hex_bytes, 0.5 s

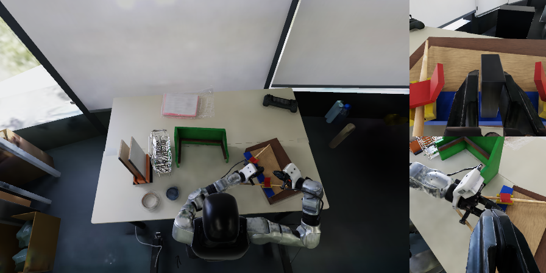R 285 923 330, -64 50 59, 68 0 74, 0. L 261 1060 398, 90 17 39, 40 0 -92, 16. Camera 1175, -2 87 49, 100 2 0

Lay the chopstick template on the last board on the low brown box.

800800800800800800FFF7FC80F82D7F57F5806FED
